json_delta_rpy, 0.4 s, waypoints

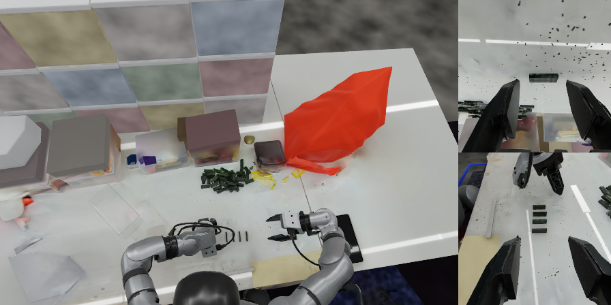R 250 -164 95, -2 88 -47, 100 2 -2, 49. L 300 52 17, 46 8 -88, -17 99 0, 49. Camera 57 -29 1046, 45 -2 -90, -5 -100 -1

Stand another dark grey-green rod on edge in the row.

{"right": {"position": {"x": 0.0, "y": 0.1, "z": -0.1}, "grip": 0.63}, "left": {"position": {"x": -3.0, "y": 1.1, "z": -3.1}, "rotation": {"roll": 0.4, "pitch": 0.7, "yaw": -0.1}, "grip": 0.63}}
